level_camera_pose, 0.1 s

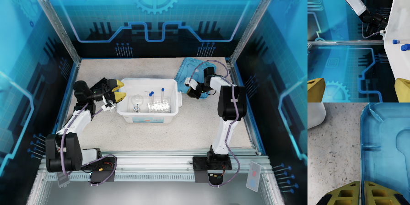R 221 919 594, -56 80 21, 38 3 92, 2. L -153 676 458, 97 0 26, 0 100 0, 74. Camera 959, 0 87 50, 100 0 0
R555730398444580521538503592002 L462669364597500526500600500074

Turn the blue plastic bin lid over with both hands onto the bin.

R555722402444579524540500592000 L462669364597500526500600500075
